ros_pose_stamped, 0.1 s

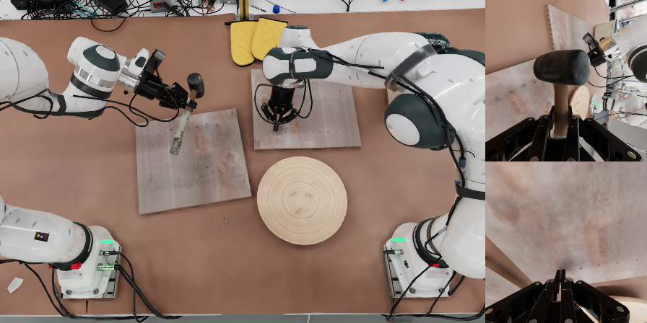R 413 -99 38, -47 12 -87, -24 -97 0, 6. L 414 182 194, -17 -80 -57, -11 -56 82, 26. Camera -97 -4 1034, 36 3 -93, -1 -100 -3
right_pose: {position: {x: 0.4130, y: -0.0990, z: 0.0379}, orientation: {x: -0.960, y: 0.118, z: 0.251, w: 0.029}}
right_gripper: {position: 0.0060}
left_pose: {position: {x: 0.4140, y: 0.1825, z: 0.1939}, orientation: {x: 0.883, y: -0.089, z: -0.052, w: 0.458}}
left_gripper: {position: 0.0257}

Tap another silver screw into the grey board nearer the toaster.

right_pose: {position: {x: 0.4127, y: -0.0993, z: 0.0507}, orientation: {x: -0.960, y: 0.118, z: 0.251, w: 0.030}}
right_gripper: {position: 0.0183}
left_pose: {position: {x: 0.4139, y: 0.1824, z: 0.1938}, orientation: {x: 0.883, y: -0.089, z: -0.052, w: 0.459}}
left_gripper: {position: 0.0002}
